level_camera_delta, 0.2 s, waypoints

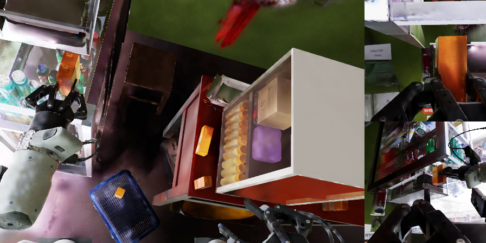R 229 475 10, -47 66 59, -78 1 -63, 58. L -90 713 326, 14 26 95, -99 0 15, 32. Camera 1751, 26 91 32, 96 -27 0

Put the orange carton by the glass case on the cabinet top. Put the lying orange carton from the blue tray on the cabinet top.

R476499475506503489499 L500503500500500500468
